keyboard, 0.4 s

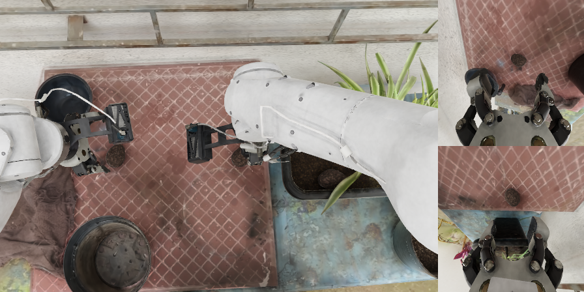R 65 809 221, 1 100 1, -7 -1 100, 70. L -239 805 219, 26 93 25, 22 19 -96, 91. Camera 935, 0 97 26, 100 0 0

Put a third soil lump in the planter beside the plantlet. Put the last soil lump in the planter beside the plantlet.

R> a7 f40 w3 e15 z5 L> d15 f29 s1 k4 e14 j2 x9
